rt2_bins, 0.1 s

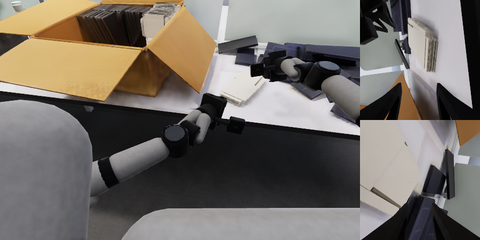R 711 -261 98, 80 23 -55, 53 15 83, 28. L 520 -72 76, 75 -59 -30, -24 18 -95, 41. Base. Camera 65 61 471, 70 1 -72, 0 -100 -1

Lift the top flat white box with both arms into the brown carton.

0 128 128 128 128 128 128 175 128 128 128 128 128 128 139 130 125 129
